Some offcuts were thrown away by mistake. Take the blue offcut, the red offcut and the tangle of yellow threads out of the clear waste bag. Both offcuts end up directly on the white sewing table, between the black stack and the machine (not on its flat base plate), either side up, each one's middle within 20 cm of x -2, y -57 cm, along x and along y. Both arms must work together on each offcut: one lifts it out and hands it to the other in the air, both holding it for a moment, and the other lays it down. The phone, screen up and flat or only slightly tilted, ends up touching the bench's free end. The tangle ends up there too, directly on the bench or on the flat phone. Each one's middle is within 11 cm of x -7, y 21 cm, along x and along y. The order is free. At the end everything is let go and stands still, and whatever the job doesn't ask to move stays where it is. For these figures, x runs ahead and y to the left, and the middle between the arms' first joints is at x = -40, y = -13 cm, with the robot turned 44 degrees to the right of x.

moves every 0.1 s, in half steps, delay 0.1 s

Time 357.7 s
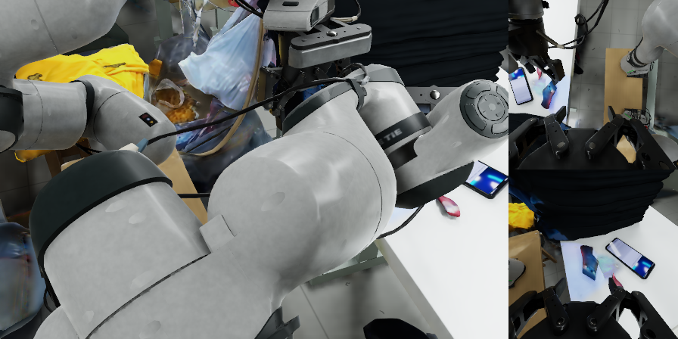C541 R567657427501580560600500498090e484578305 L524633426507598484408500460089e409593403

R491478437500504500500 L569520492504504502500e549462519
R492480431500504500500 L568522494504502502500e551464521
R490478431502504500500 L566524502506498502500
R492478433 L563526511506496502500
R489480435500502500500 L563526515504496502500
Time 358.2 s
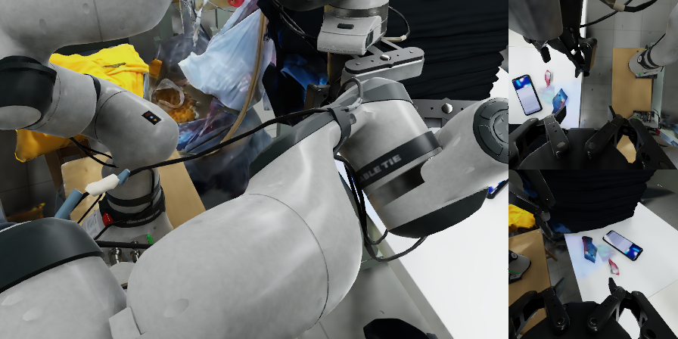C541 R566651410504579561600500494090e471586295 L541639424505599488408500461089e422584407

R492480433500502500500 L563526521502492502500
R492480433500504500500 L563526527504490502500
R490482431 L561528527504490502500
R488482433500502500500 L561528527504490502500
R490480433500504500500 L561528529504490502500
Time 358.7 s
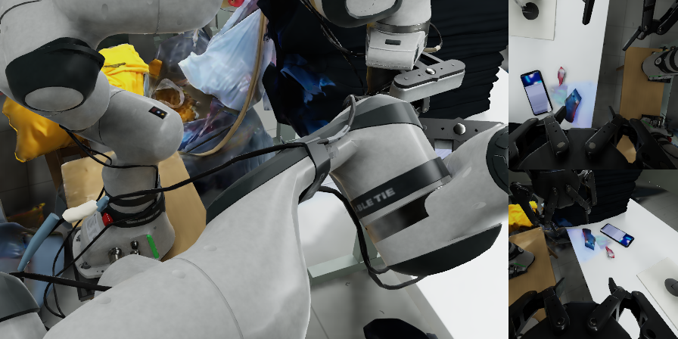C541 R565647392506580560600500490090e458594290 L557646430504599491411500455089e437580411

R490480433498504500500 L561528529504490502500e560482539
R490482433498502502500 L561528527504490502500e562482543
R488482433498502502500 L561528527504490502500
R490480433498504500500 L561530529504490504500
R488482433498504500500 L561532529504490504500
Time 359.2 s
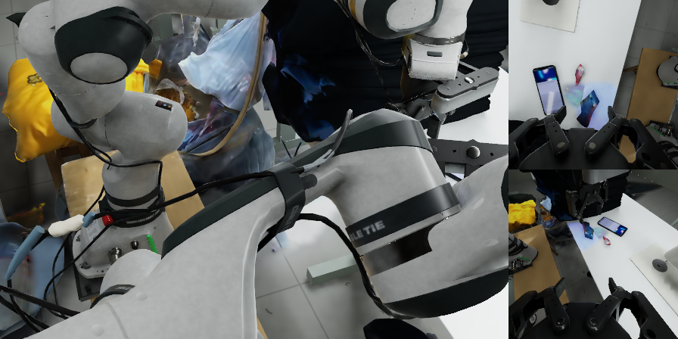C541 R563642374508581558599500486090e447600290 L573654436503600494416500446089e452576419

R486482433498504500500 L561530529504490502500
R488482433498502502500 L559530529504490502500
R488482433498502500500 L559532525504488502500
R488484433498504500500 L561532529504488502500
R489484439498504500500 L555530525502490504500
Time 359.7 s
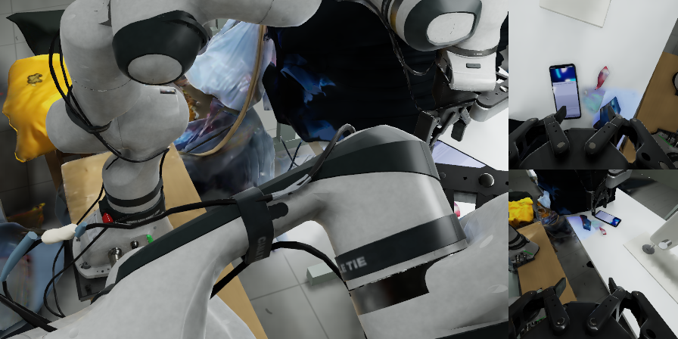C541 R560637357511582556598500481090e439605291 L588661444502600498421500438089e468579423

R490490461 L533518516502496504500
R494492472498500502500 L527514513502496502500
R496494472 L525514513
R496490466 L527520517500494502500
R496492472500500500500 L521518515
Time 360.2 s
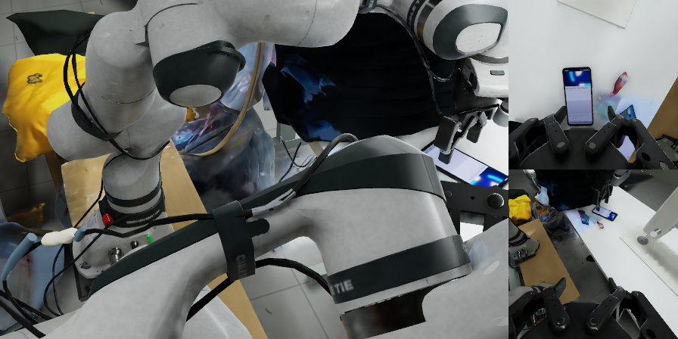C541 R558635346512583554598500478090e435606292 L597665447501600499424501434089e479586421

R495496482 L515512511502496502500
R495496486 L514510509
R495496486 L514512509
R495496486500500500500 L511512511500496502500
R495496486 L509512513
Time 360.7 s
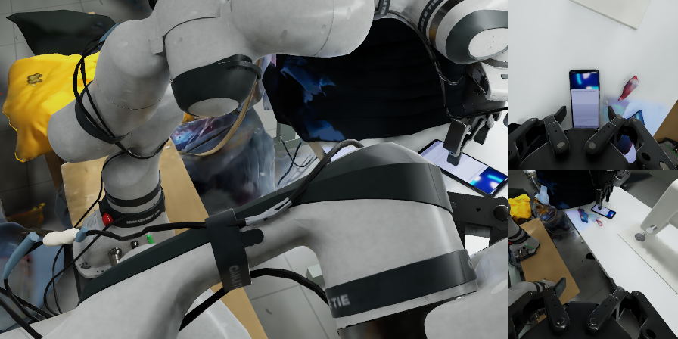C541 R558634341512584553597500478090e434606293 L601667449501600500426501433089e484590420

R495496486 L510510509
R496496492 L506508504
L502506506
L500506506
L500506506
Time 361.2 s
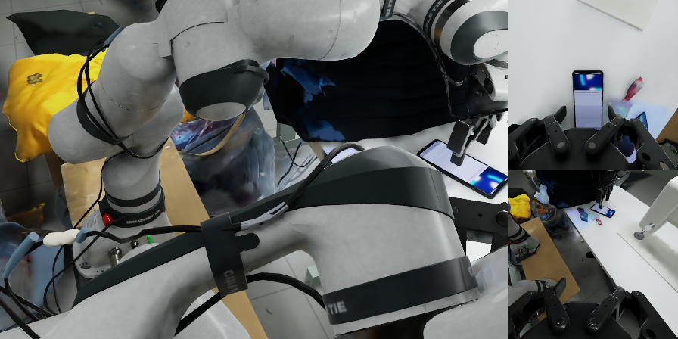C541 R557633339512584553597500477090e434607293 L603668450501600500427501432089e486591421

L500506504
L498506504
L500504504
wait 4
L500504500
L500508500
L498514500
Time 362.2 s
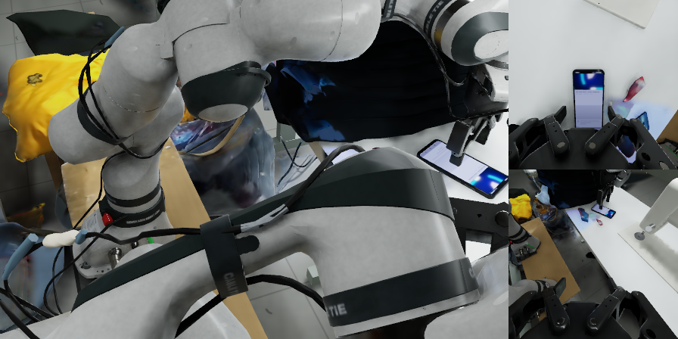C541 R557633339512584553597500478090e434607293 L603669450500600500427500432089e487592421

L498516502
L500512502
L500512500
L500514500
L498514500
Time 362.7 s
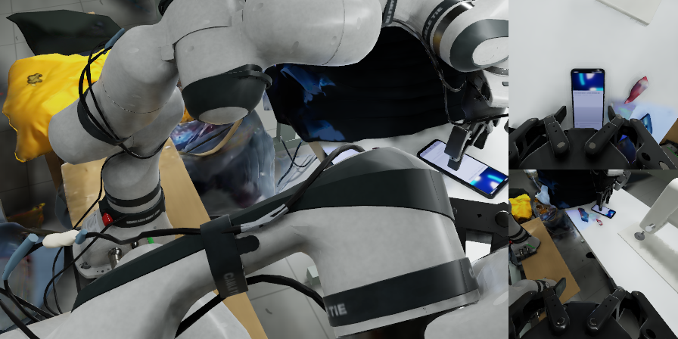C541 R557633339512584553597500478090e434607293 L603672451500600500427500432089e487592420

L500512500500498500500
L498512500
L500514500
L500514500
L500514500
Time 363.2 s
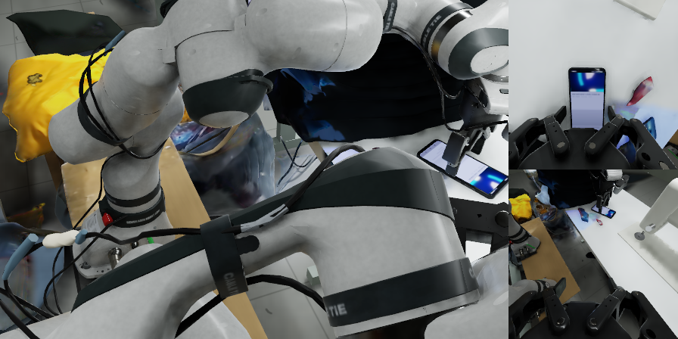C541 R557633339512584553597500478090e434607293 L603676450499600500428499431089e488593419

L500510502
L500510502
L500508500
L500512500
L500512500
